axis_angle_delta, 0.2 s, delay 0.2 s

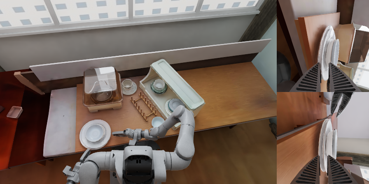R 303 186 54, 11 94 -31, 3 31 95, 21. L 157 378 58, 91 -24 -33, 34 2 94, 22. Camera -164 23 1414, 55 -2 -84, 0 -100 3

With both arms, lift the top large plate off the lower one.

right position: -0.4 0.1 0.0; rotation: 0.49 0.33 0.81 0.6; gripper: 2.1
left position: 0.0 0.2 -0.1; rotation: -0.39 -0.03 0.92 0.4; gripper: 2.3
